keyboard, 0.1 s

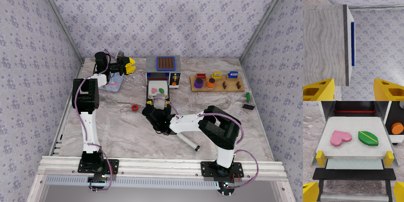R 19 810 489, 1 39 92, 100 0 -1, 79. L -123 728 698, 98 3 21, 3 -100 -1, 40. Camera 906, -2 85 53, 100 2 0

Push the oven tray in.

L> a1 w1 k1
